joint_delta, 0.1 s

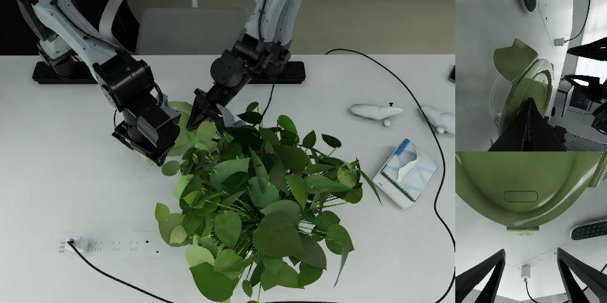R joints 44 127 117 -79 7 -102, 328 -19 116, 10 -7 -99, 56 83 0, 79. L joints -37 72 18 19 14 -77, 232 80 82, 48 -68 -56, 28 -49 83, 0. Camera 692 165 834, -46 1 -89, 1 100 1

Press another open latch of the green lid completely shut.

R500507511486500503501 L500508484471492505500
